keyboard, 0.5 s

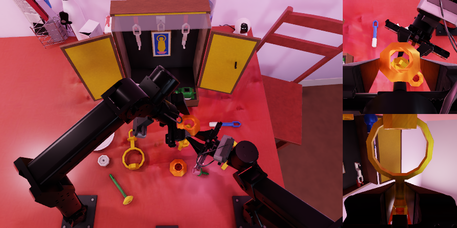R 66 655 236, -88 1 48, -48 0 -88, 14. L 60 580 240, 63 77 -1, 2 -2 -100, 66. Camera 861, 2 90 43, 100 -2 0

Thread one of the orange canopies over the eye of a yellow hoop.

R> x14 L> f13 x41
